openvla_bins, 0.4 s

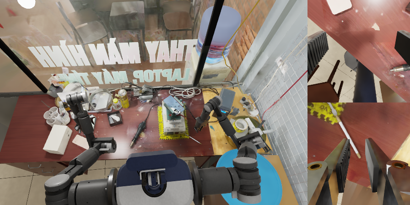R 331 204 1368, 4 52 85, 88 -42 22, 18. L -449 172 1268, 1 56 83, 69 -60 40, 75. Camera 1426, -3 -51 -86

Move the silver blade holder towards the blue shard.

116 159 158 129 84 63 62 128 128 128 128 128 128 255
